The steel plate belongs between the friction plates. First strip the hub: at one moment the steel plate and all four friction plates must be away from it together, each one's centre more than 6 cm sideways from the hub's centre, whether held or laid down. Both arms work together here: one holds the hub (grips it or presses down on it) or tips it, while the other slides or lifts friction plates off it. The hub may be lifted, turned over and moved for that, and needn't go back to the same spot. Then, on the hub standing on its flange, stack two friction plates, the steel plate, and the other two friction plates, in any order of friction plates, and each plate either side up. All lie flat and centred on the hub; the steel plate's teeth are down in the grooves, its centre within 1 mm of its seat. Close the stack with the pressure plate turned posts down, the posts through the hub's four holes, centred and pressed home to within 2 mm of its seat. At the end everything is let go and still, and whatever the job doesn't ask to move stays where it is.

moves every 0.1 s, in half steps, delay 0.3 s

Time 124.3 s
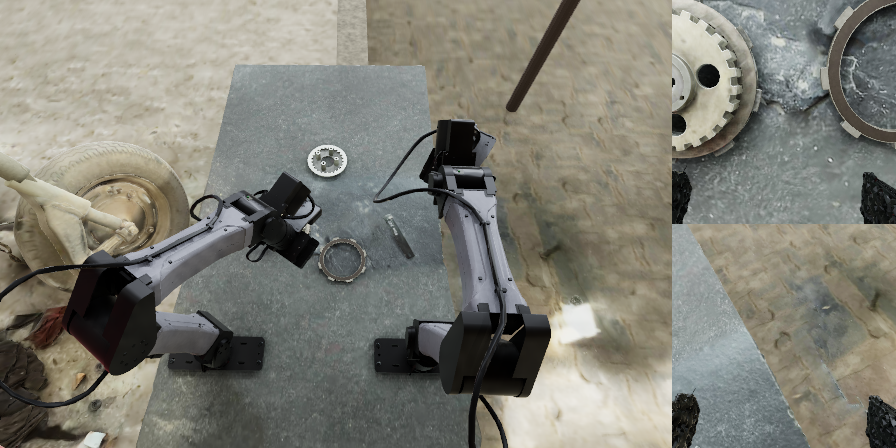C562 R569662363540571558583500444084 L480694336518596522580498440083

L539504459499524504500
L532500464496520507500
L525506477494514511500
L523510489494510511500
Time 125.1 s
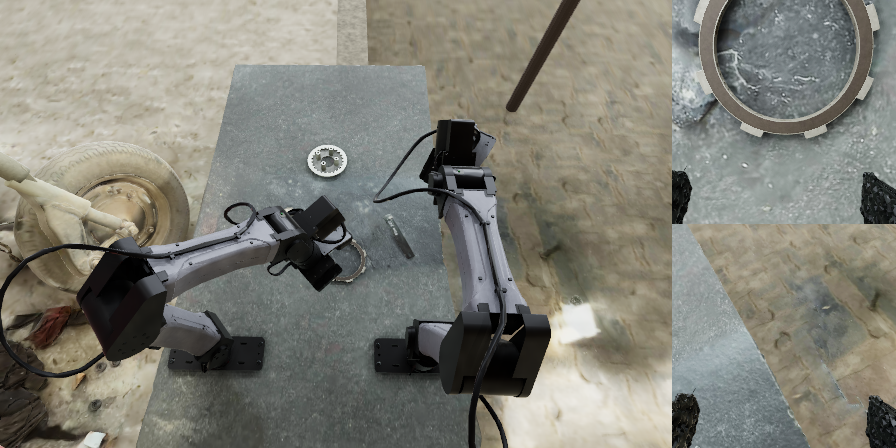C562 R569662363540571558583500444084 L493698325519597514563498423083

L502502500496502507500
L500504500496502507500
L498504498496502507500
L499506496496502507500
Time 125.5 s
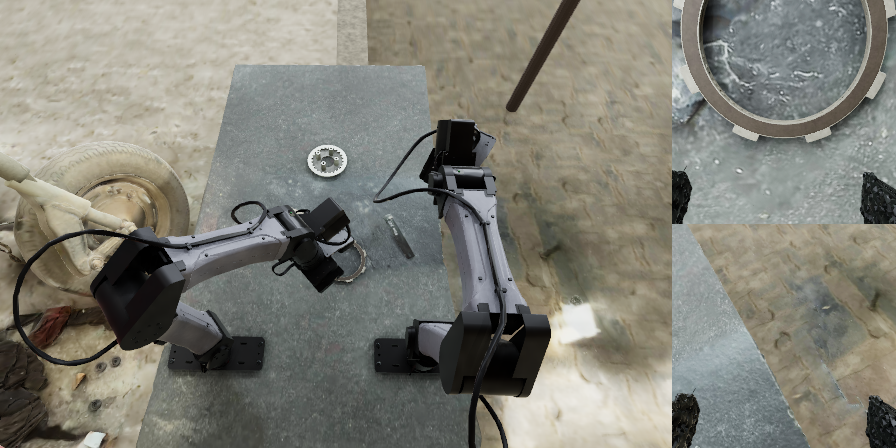C562 R569662363540571558583500444084 L493702325515598510563498423083

L498500498498502508500
L500496498
L502492500
L502492500
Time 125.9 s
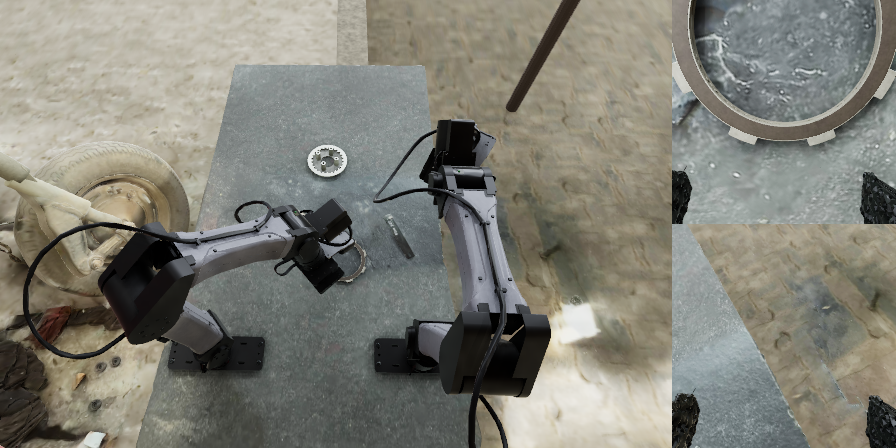C562 R569662363540571558583500444084 L493704324513599508563498423083

L500492500
L500492498
L500492498
L500492498
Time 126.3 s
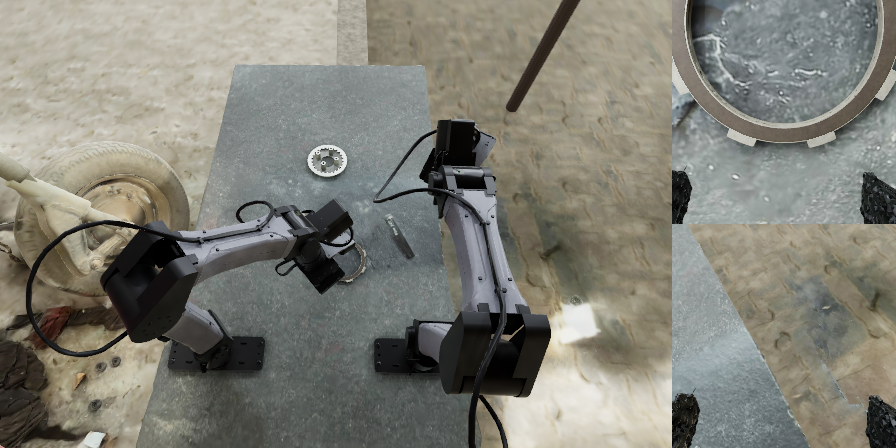C562 R569662363540571558583500444084 L493704324512599508563499423083

L500492500
L500492500
L498494498
L495496497
L495496495
L495496497
L495496497
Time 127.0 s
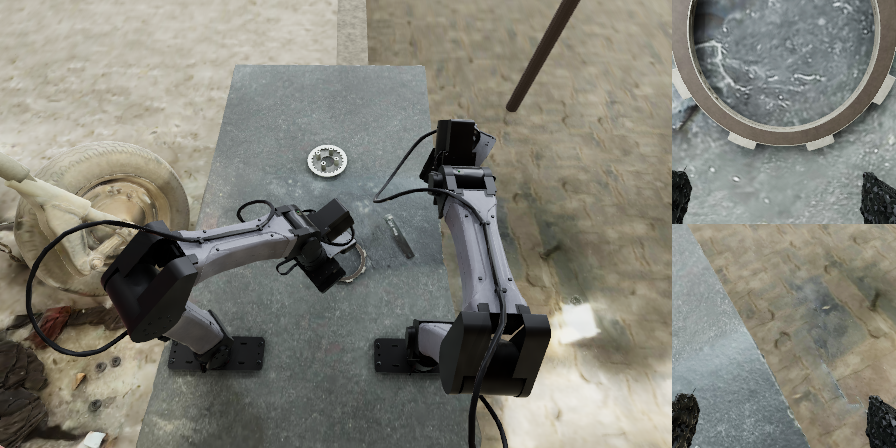C562 R569662363540571558583500444084 L494704325512599509563499422083

L495496495
L495496495
L495496495
L495496497
L495496497
L497496497
L497496497
L498496498
L498496498
L498496498
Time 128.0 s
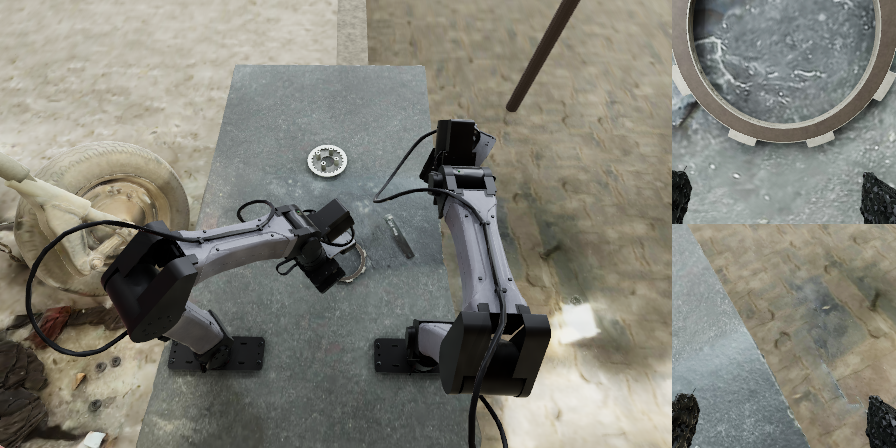C562 R569662363540571558583500444084 L494703325511599509563499422083

L498500500
L500504500497500503500
L505510503497500505500
L511514506495500505500
L513516507495502505500
L511516506495502505500
L509510504
L507510504497502503500
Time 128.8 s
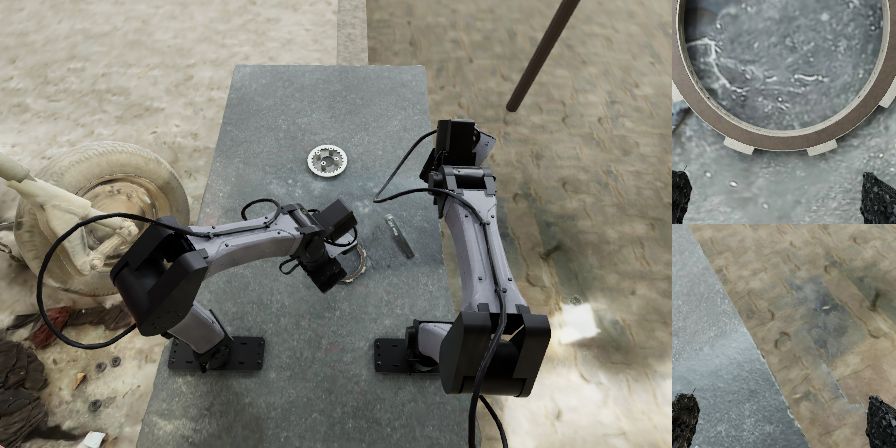C562 R569662363540571558583500444084 L494705325509599507563499422083

L506510501497502503500
L506514501497502503500
L504510501
L504508499497502503500
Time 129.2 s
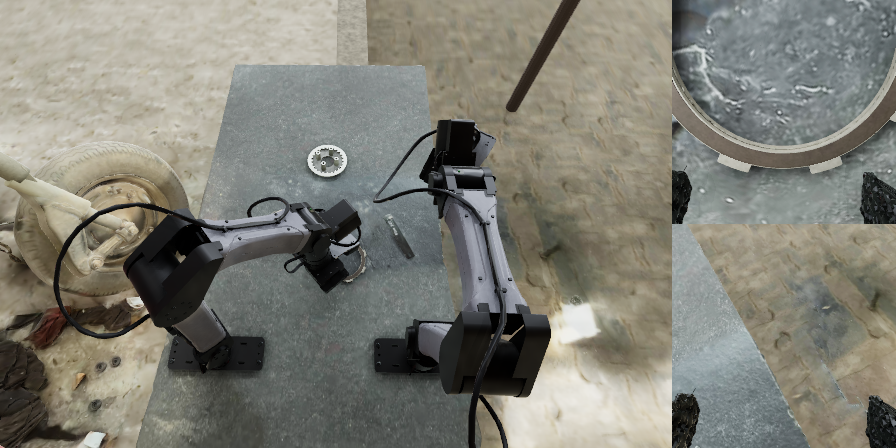C562 R569662363540571558583500444084 L495708325506600504563499422083

L504510499497502503500
L504508499
L502504498
L502504498
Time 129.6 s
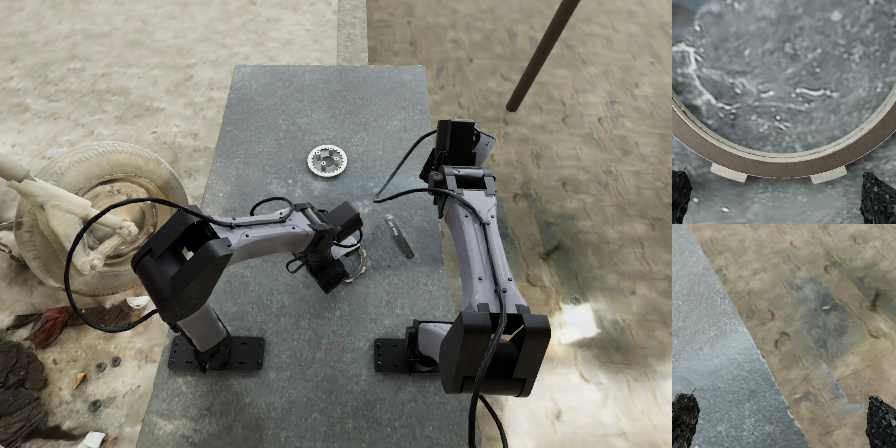C562 R569662363540571558583500444084 L495710325504600502563499422083

L502504498
L502504498
L502504498
L502504498
L500504498
L500504498
L500504498
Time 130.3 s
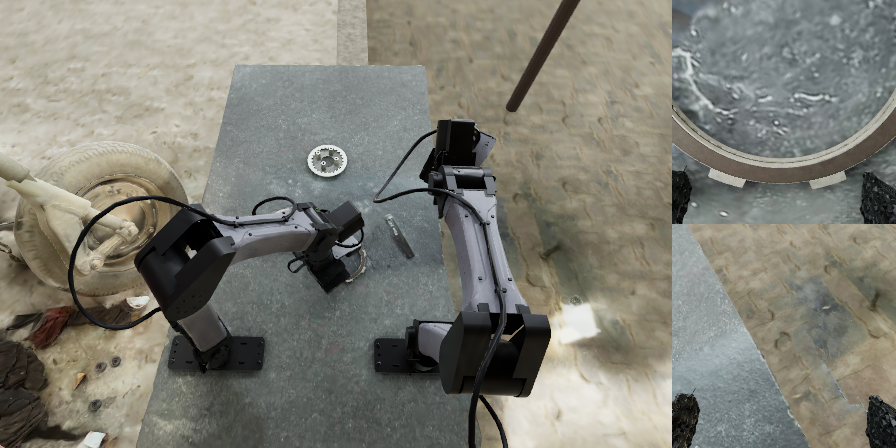C562 R569662363540571558583500444084 L495710325503600502563500422083

L500504498
L507492504
L512480509500502498500
L512478509
L503480503
L495488495
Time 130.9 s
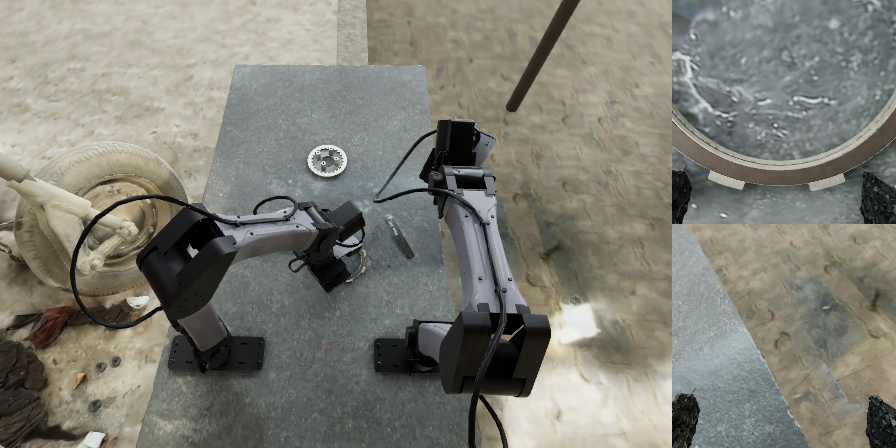C562 R569662363540571558583500444084 L496710326503600502563500422083

L491492492
L490498492
L490504492497500505500
L488508489494500507500
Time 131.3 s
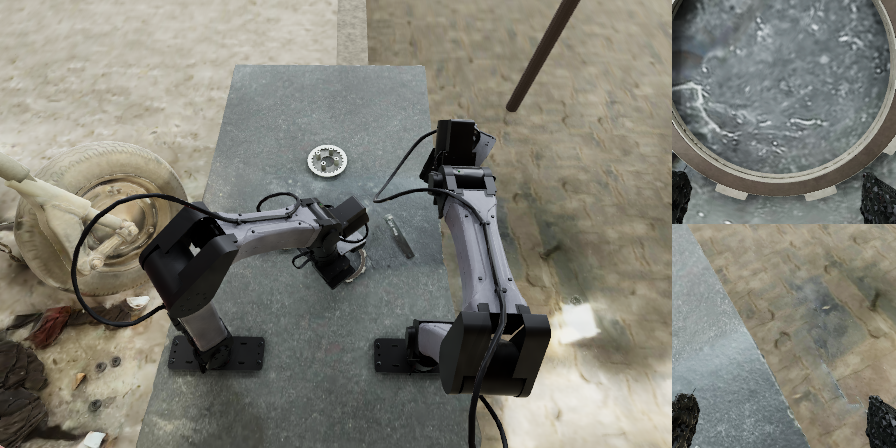C562 R569662363540571558583500444084 L498709327504600503563500422083

L488512489494500507500
L488508491494500507500
L489500494
L489500494
L489500494
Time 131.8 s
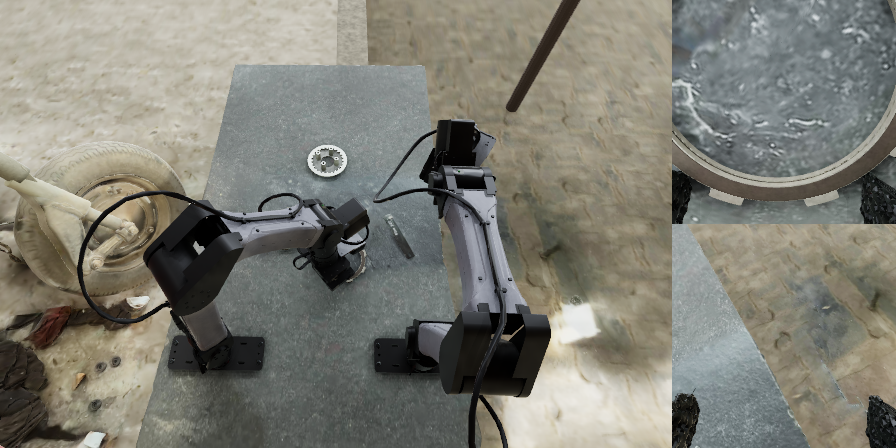C562 R569662363540571558583500444084 L497710327503600502562500422083

L489500494
L489500494
L489500494
L489500494
L489500494
L491500494
L495500497
hold
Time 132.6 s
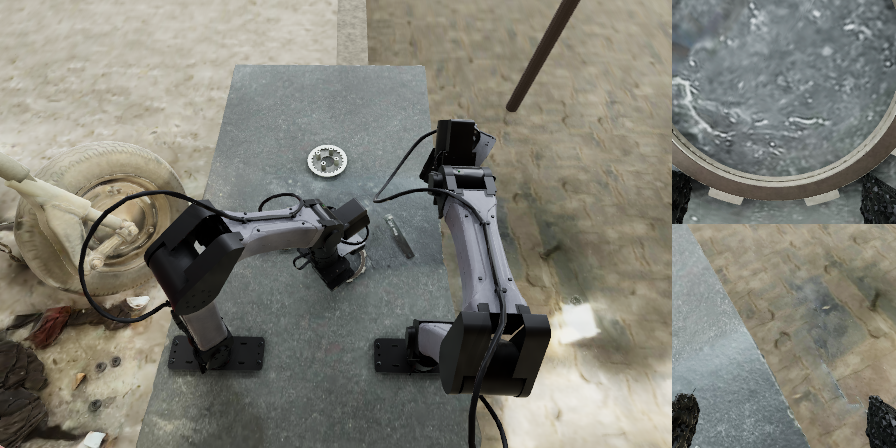C562 R569662363540571558583500444084 L497710326502600501562500422083

hold
hold
L498500500500500500491
L498502500500500500491
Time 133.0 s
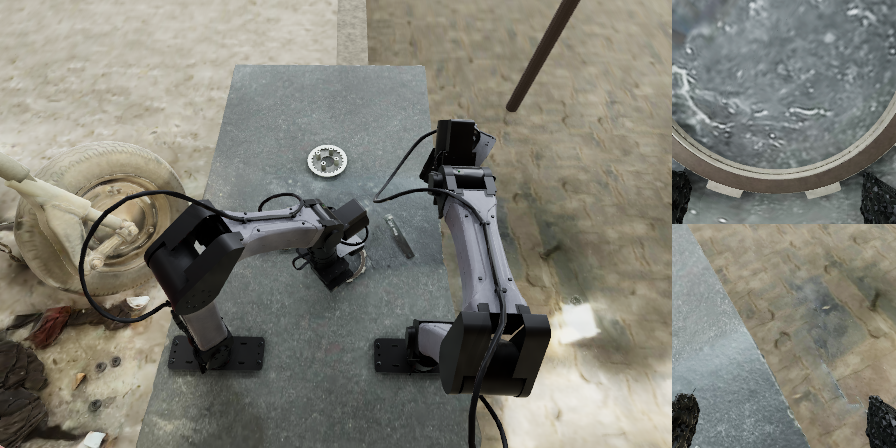C562 R569662363540571558583500444084 L496710326501600500562500422083

L498502500500500500490
L500502500500500500494
L500502500500500500489
L500502500500500500492
L500502500500500498491
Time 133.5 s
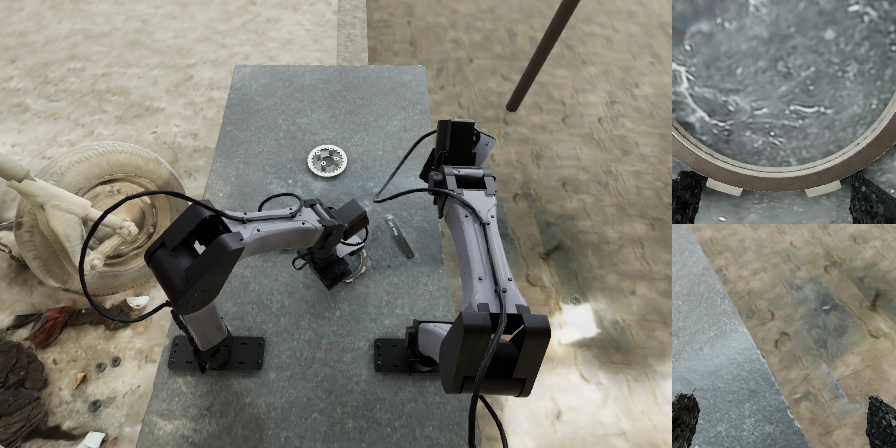C562 R569662363540571558583500444084 L496710326500600500562500422072

L500502500500500498494
L500502500500500498486
L500502500500500498487
L500502500500500498488
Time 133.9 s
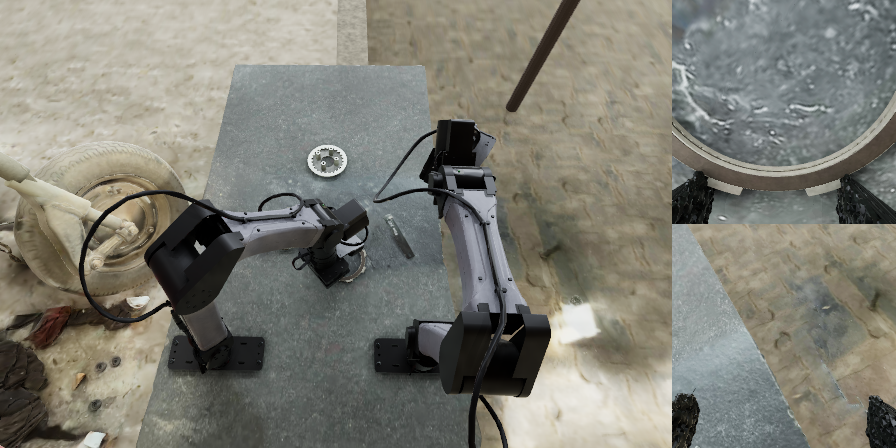C562 R569662363540571558583500444084 L496710326500600500562500422060

L500502500500500498488
L500502502500500498488
hold
L500488502503500497490
L502474500505502495490
L498460500505500497490
L495444497
L495424505508494493490
L499408514513488486490
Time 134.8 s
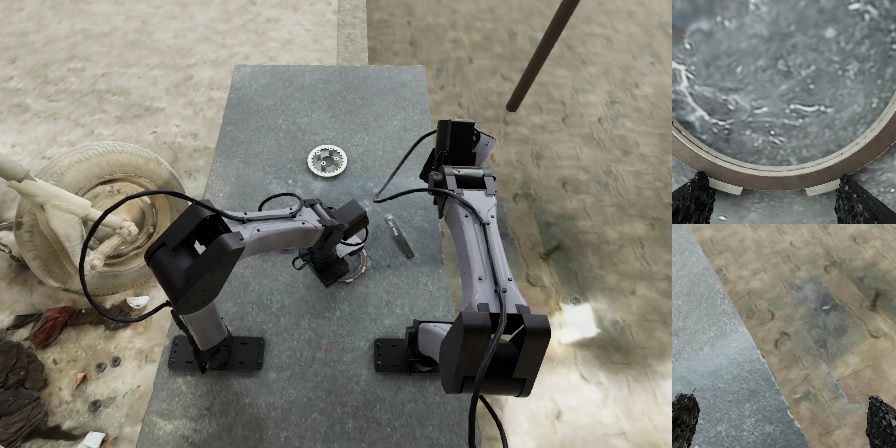C562 R569662363540571558583500444084 L496710325500600499562500422059

L499420516513488486490
L496442511512486490490
L494464511508490493490
L497472512507492495490
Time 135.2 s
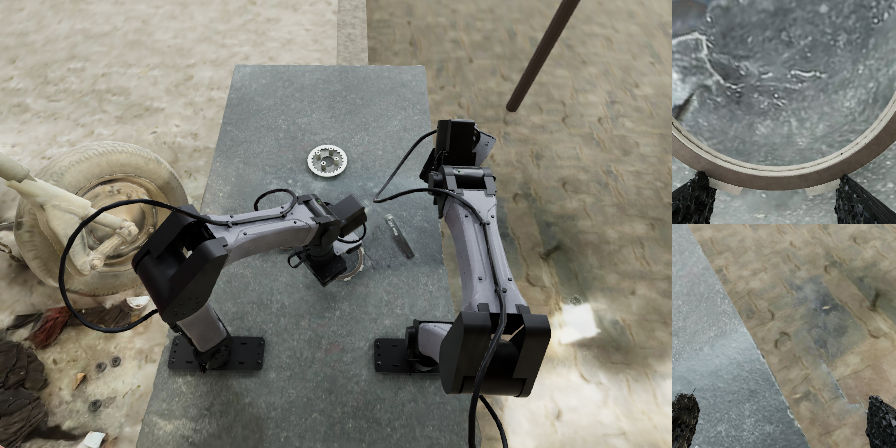C562 R569662363540571558583500444084 L494703325501600500563500422059

L501474513508492493490
L503474513508494493490
L503474513510494494490
L503474513510494494490
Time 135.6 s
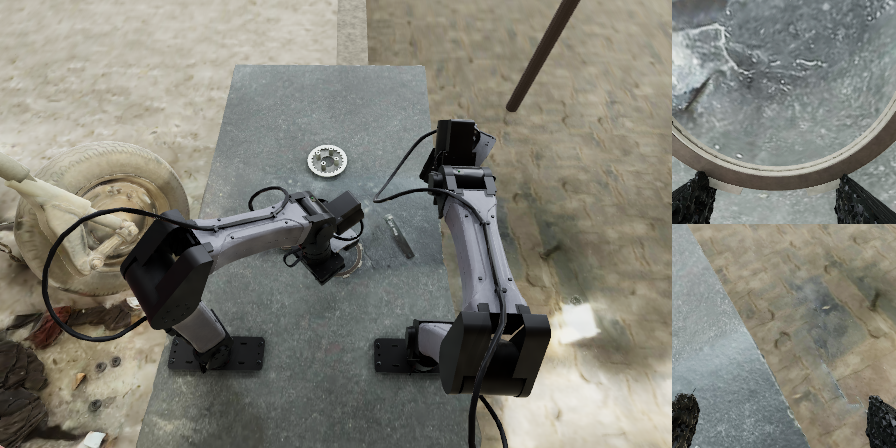C562 R569662363540571558583500444084 L493701324501600501565500424059

L503474513510494494490
L503474513508496493490
L503474513508496493490
L505474513508496493490
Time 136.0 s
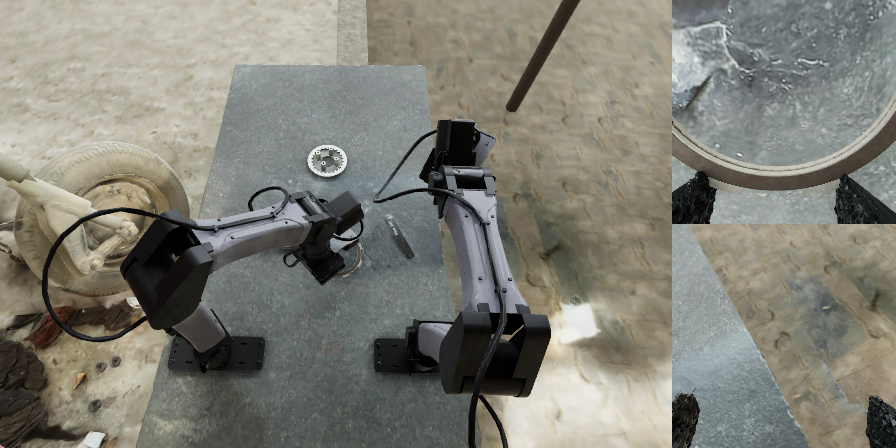C562 R569662363540571558583500444084 L493701324501600501566500425059

L505474513508496493490
L505474513508496493490
L505474513508496493490
L505474513510496492490
L507474516510496492490
L507474516510496492490
L507474516510496492490
L507474514510496492490
L507474516510496492490
L505476513508496493490
L505480513508496493490
L505480513507496495490
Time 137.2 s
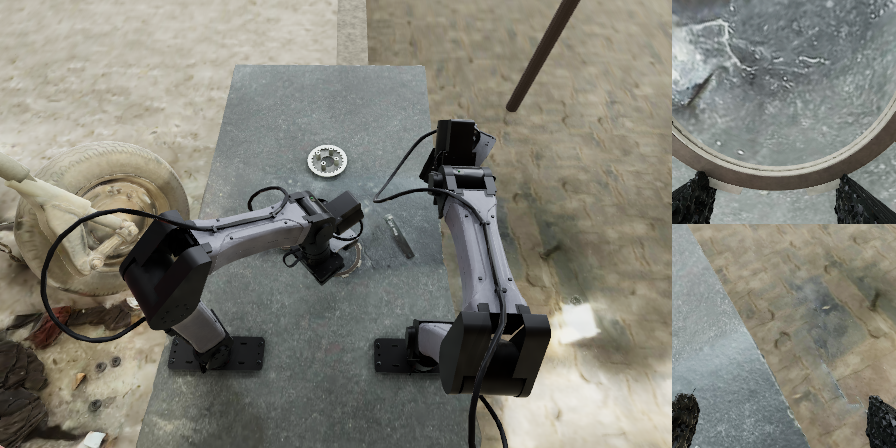C562 R569662363540571558583500444084 L493700324501600501566500425059

L505480513507496495490
L506480511505496495490
L506482511505496495490
L502480521513492486490
L499478533521488478490
L478478536531482470490
L459484538538476465490
L458484542541478460490
L469478551547480455490
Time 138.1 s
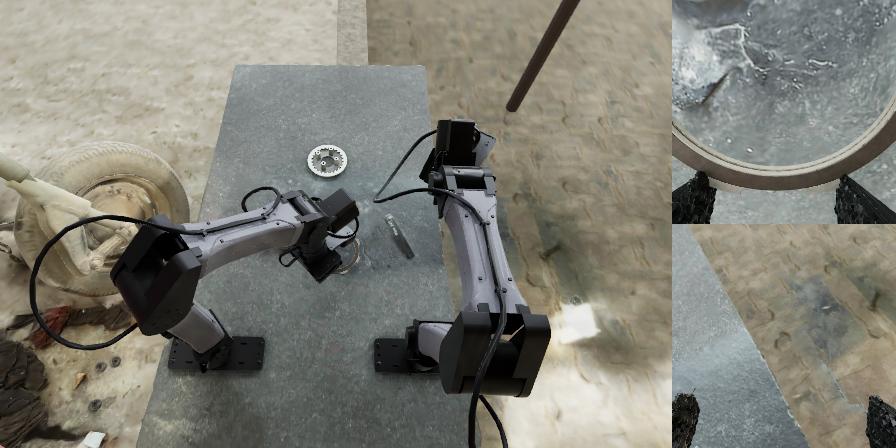C562 R569662363540571558583500444084 L491699326505600505568500427059

L472478555543482460490
L466480552539482470490
L466482554531480478490
L466484554524480485490
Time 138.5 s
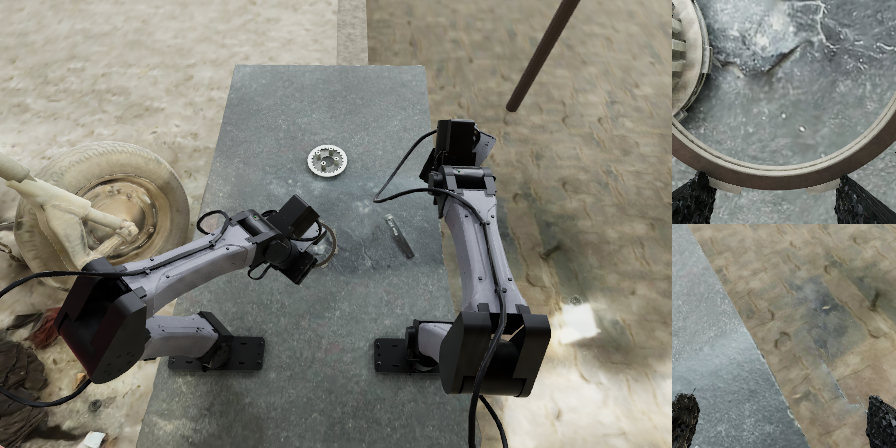C562 R569662363540571558583500444084 L480699327517596522578500437059

L470486553514482493490
L473488547507484497490
L488490536507492497490
L495494534502494498490
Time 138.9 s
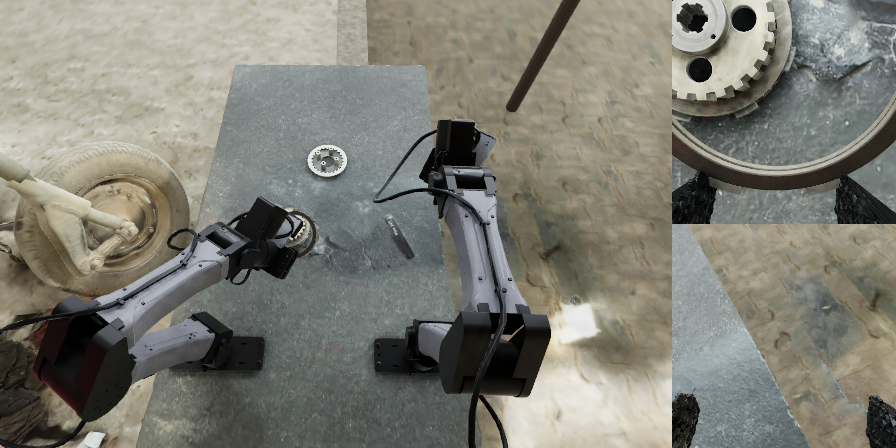C562 R569662363540571558583500444084 L472698332520592533585500448059

L499492535500496500490
L501490533
L505492526502500500490
L506496520500502500490
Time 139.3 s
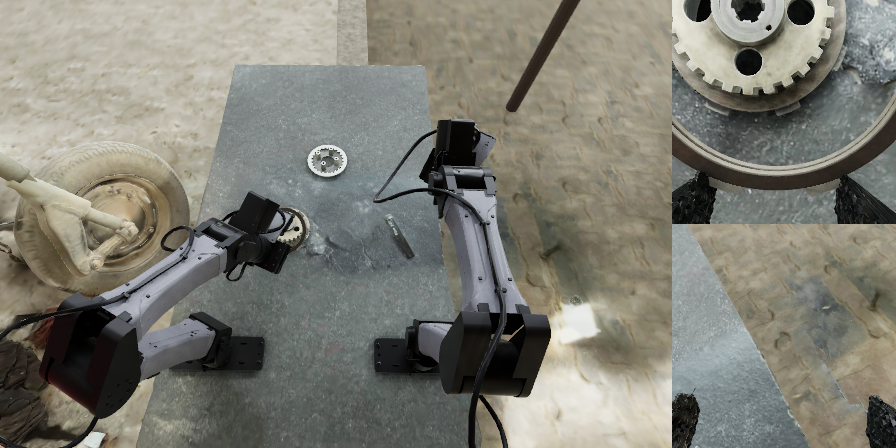C562 R569662363540571558583500444084 L466700335515594532590500456059

L504500517498502500490
L504502517498500500490
L504500517500500500490
L506496518500502500490
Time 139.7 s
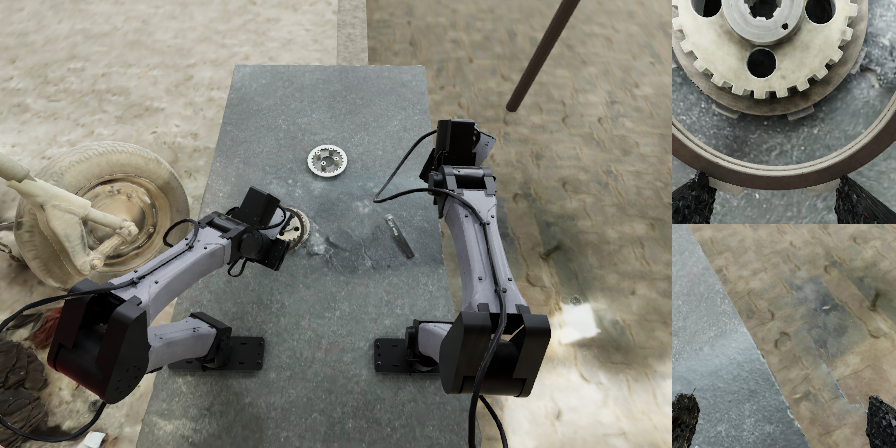C562 R569662363540571558583500444084 L465702336512595528591501458059

L504492519
L506486520
L506486520505502497490
L508486518505502497490
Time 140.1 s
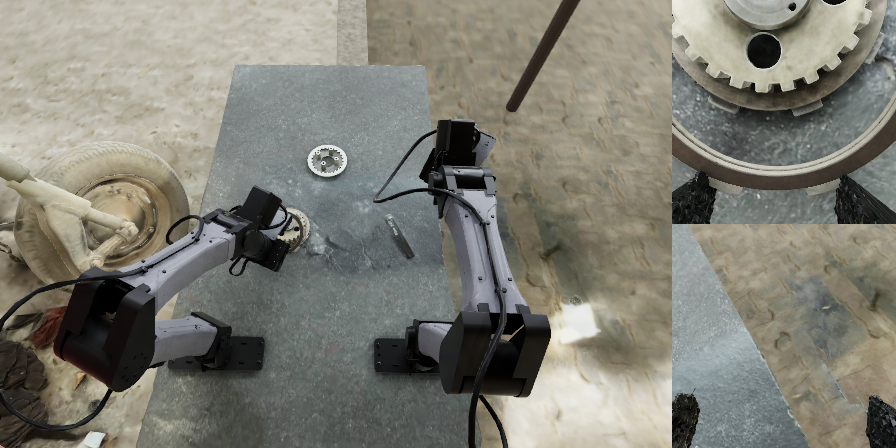C562 R569662363540571558583500444084 L464704335510597524591501458059

L508486520505502497490
L508486518507502495490
L508486520507502495490
L508486518507502495490
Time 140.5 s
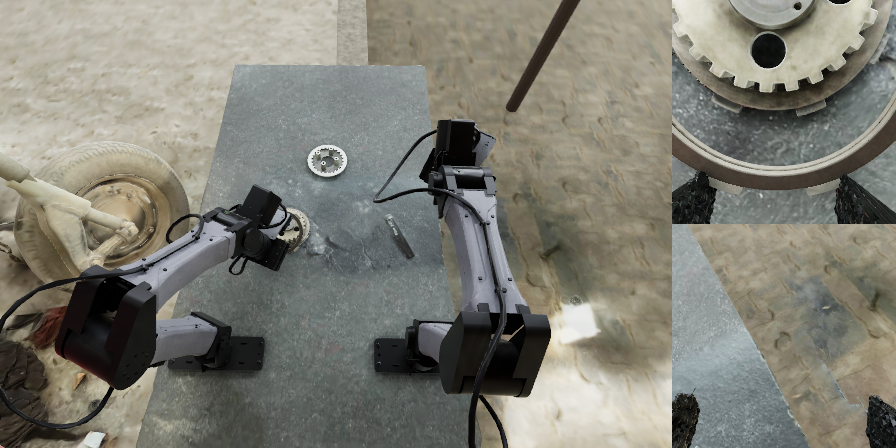C562 R569662363540571558583500444084 L464704336510597524591501459059

L508488518507504495490
L510488519507504495490
L510488519507504495490
L510488519507502495490
L510488519505502495490
L510488519505502495490
L511488517507502495490
L510486519507502495490
L509488516505502495490
L510488519507502495490
L510488519507502495490
L511488517505502495490
L510488519507502495490
L511488517507502495490
L510488519507502495490
L510488519507502495490
L510488519507502495490
L510488519507502495490
L510488519507502495490
L511488517505502495490
L509488516505502497490
L507492514505502497490
L506496510
L505498507
L505498507
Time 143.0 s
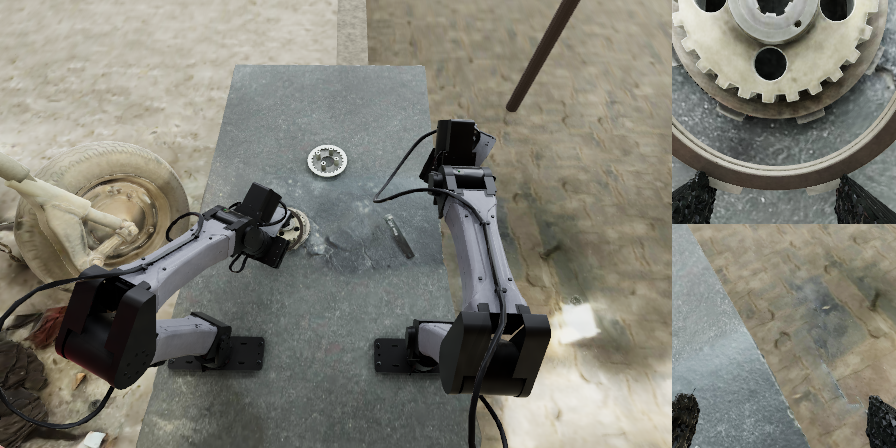C562 R569662363540571558583500444084 L464703337510596525591501459059

L503502505498500500490
L499506504495500503490
L502508509493500503490
L503508513493500505490
L502506511493500503490
L502506509495500503490
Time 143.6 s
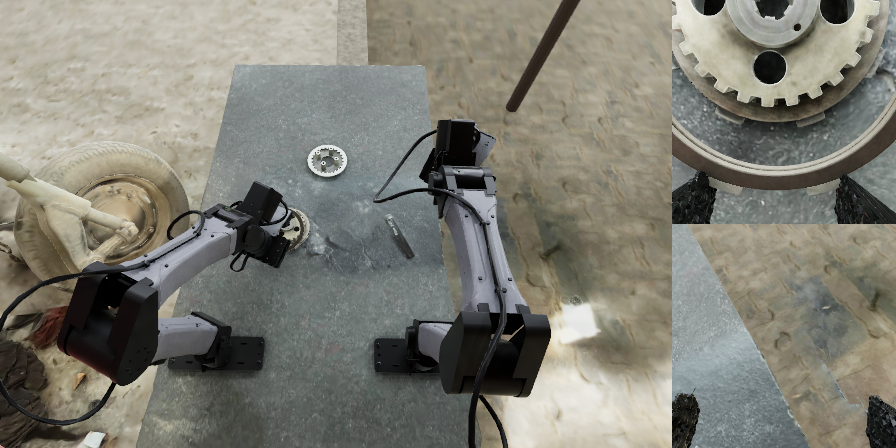C562 R569662363540571558583500444084 L465703337510597524591501458059

L502508509493500503490
L502508509493500503490
L502508509493500503490
L501508504493500503490
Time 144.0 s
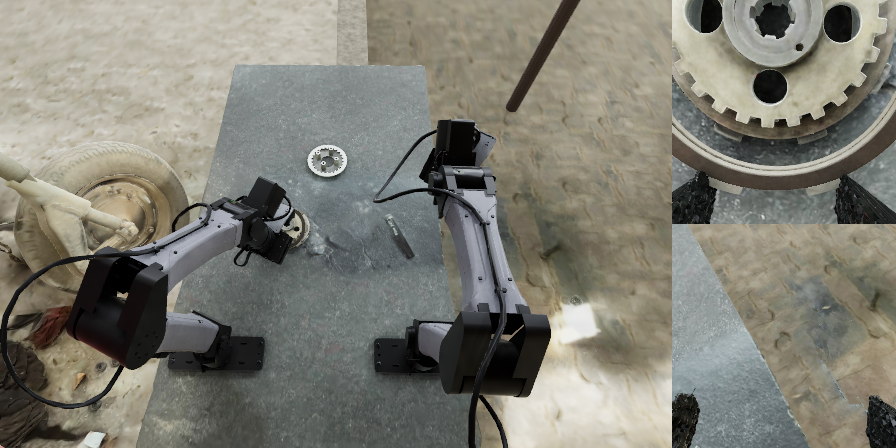C562 R569662363540571558583500444084 L465705339508597521591501459059

L500506502
L498504500
hold
hold
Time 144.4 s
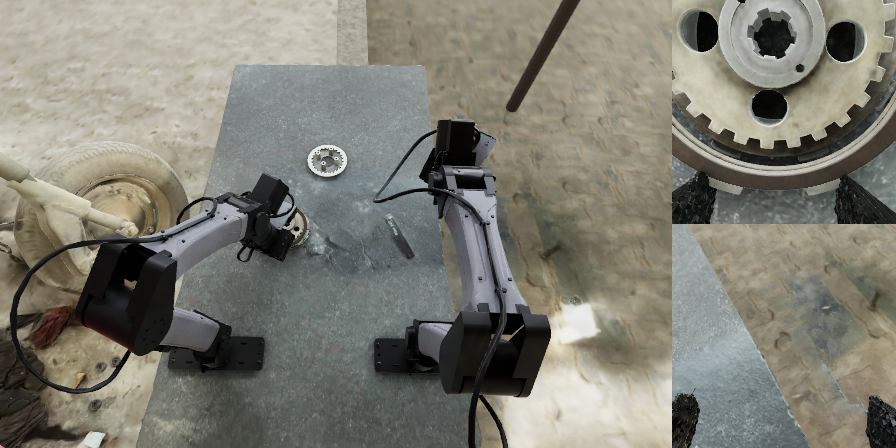C562 R569662363540571558583500444084 L466706341507598519591501459059

hold
hold
hold
L499502496
hold
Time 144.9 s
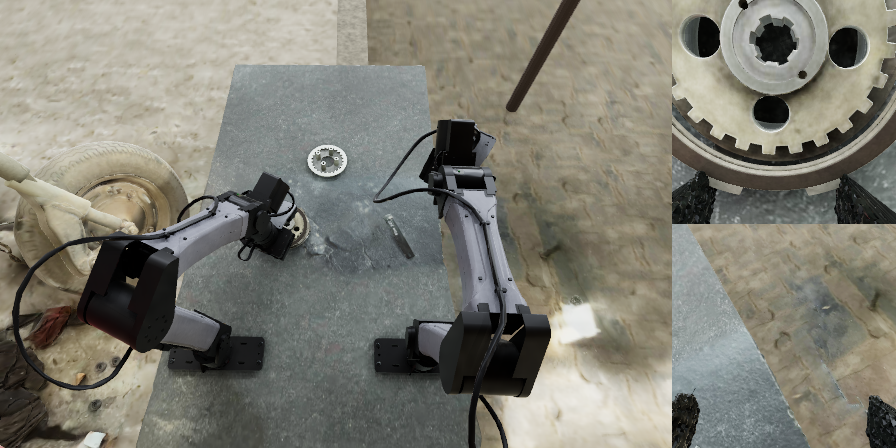C562 R569662363540571558583500444084 L466706341507598518591501459059

hold
hold
hold
hold
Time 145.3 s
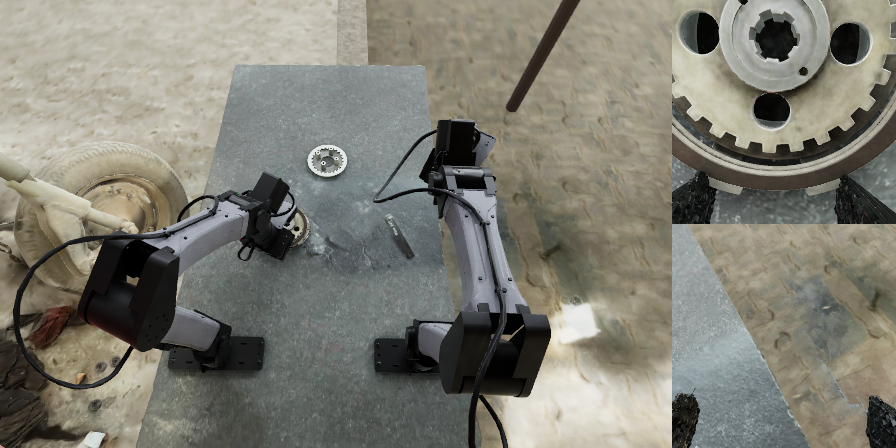C562 R569662363540571558583500444084 L466706341507598518591501459059

hold
L502500502496500501490
L501502504
L501502504
L502502502496500501490
L502502502495500503490
L503502505493500503490
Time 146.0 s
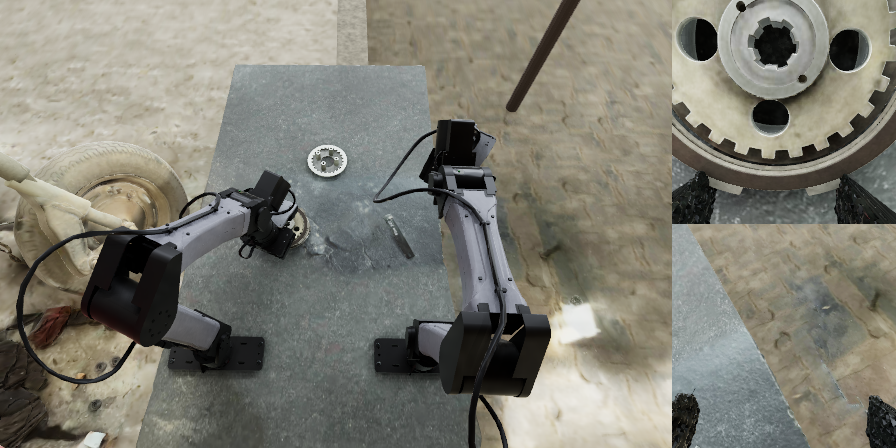C562 R569662363540571558583500444084 L466706342507598516591501459059

L502502502493500503490
L500502500493500505490
L498502498491500504490
L498502498491500504490
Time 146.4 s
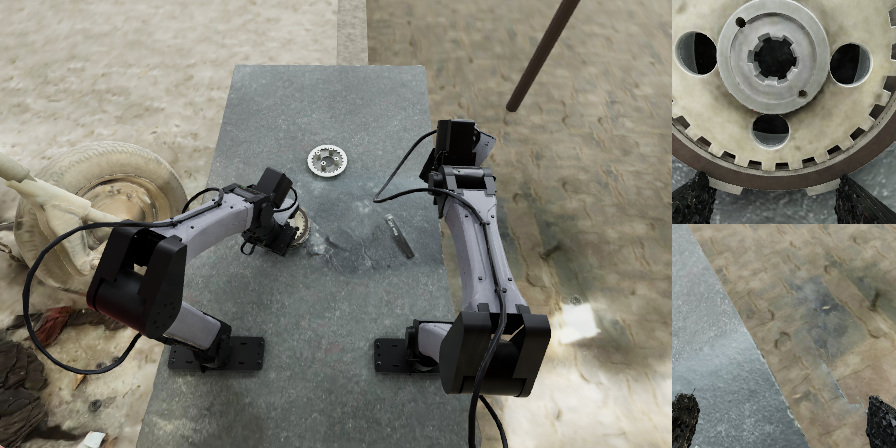C562 R569662363540571558583500444084 L467706343506599514591501459059

L498502498491500504490
L498502498491500504490
L498502498489500506490
L498502498489500506490
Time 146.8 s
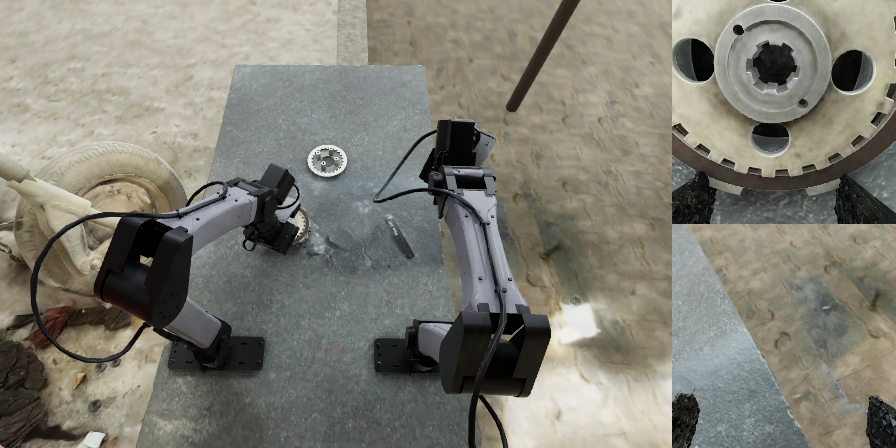C562 R569662363540571558583500444084 L467707343504599510591501459059

L500502500491500504490
L498502500493500505490
L498502500493500503490
hold
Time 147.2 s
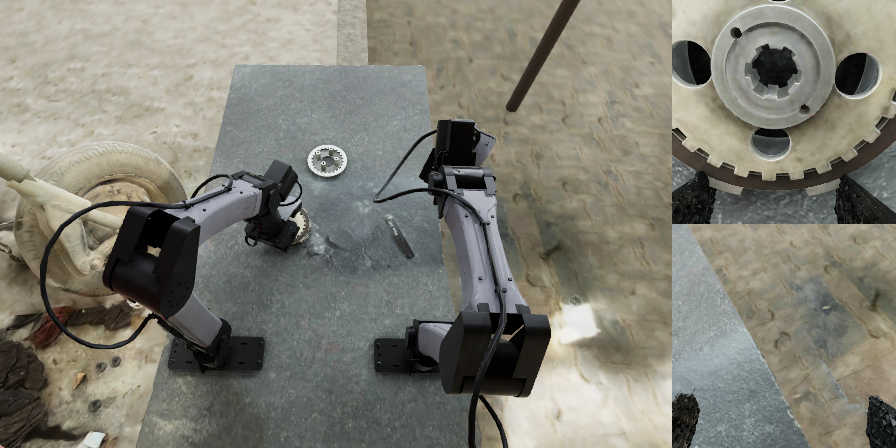C562 R569662363540571558583500444084 L467707344501600504591501459059

hold
hold
hold
L498500498500500502514
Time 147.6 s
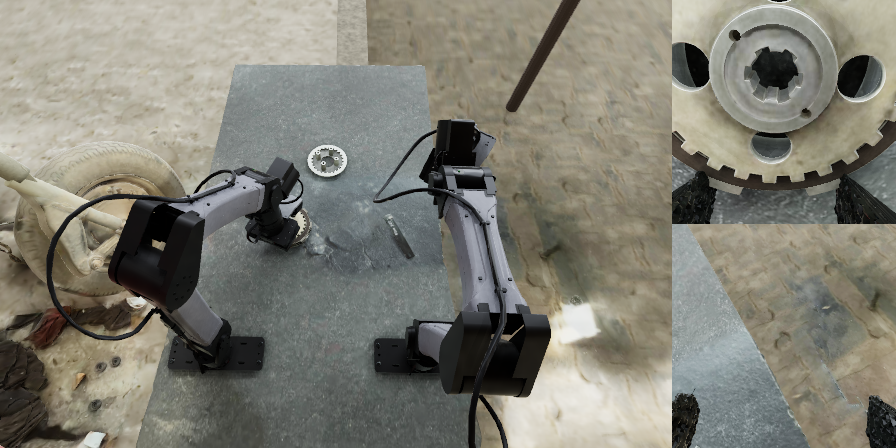C562 R569662363540571558583500444084 L467707344500600502591500459059

hold
hold
L497502497500500502493
L497502495
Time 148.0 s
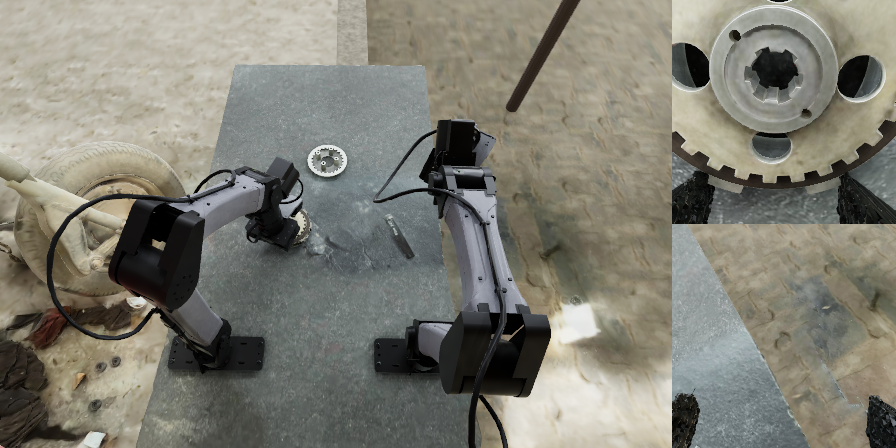C562 R569662363540571558583500444084 L467707344500600502591500459061

L497502495500500502504
L497502495500500502515
L497502495498500502512
L495488493500496500505
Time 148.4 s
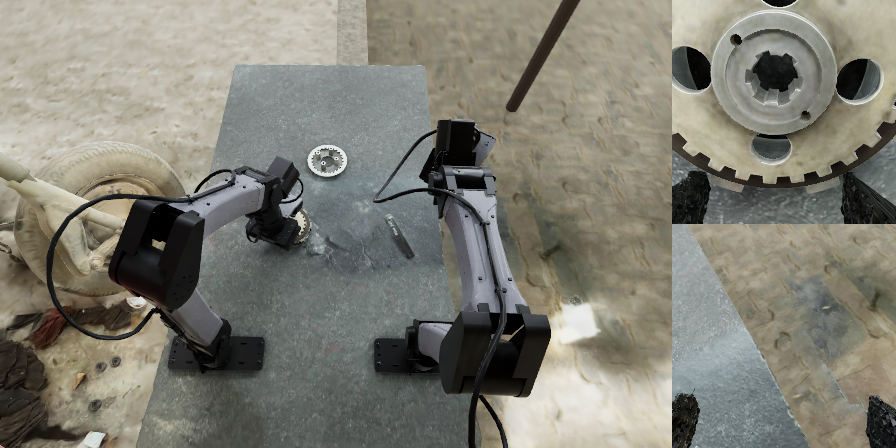C562 R569662363540571558583500444084 L467707344501600502591500459067

L494472489502494498500
L491454477500494500500
L488438469500494500500
L495422474502492492500
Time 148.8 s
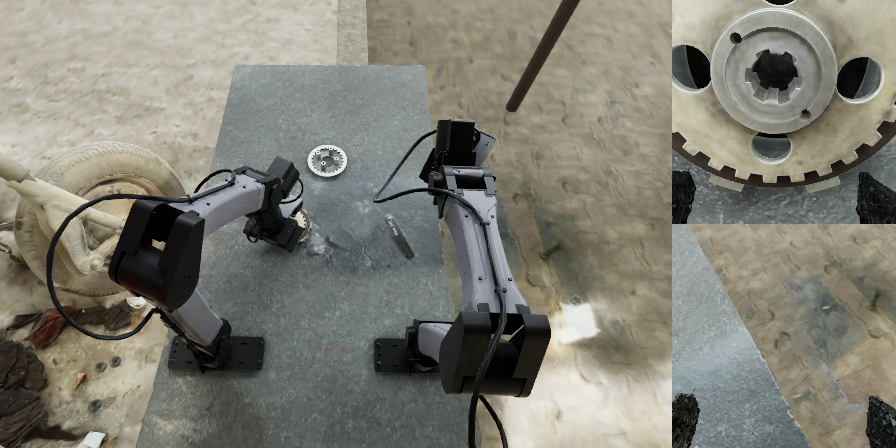C562 R569662363540571558583500444084 L467707344500600501591500459080

L500416480501490488500
L508414493501482478500
L512416503500476471500
L514420511499470465495
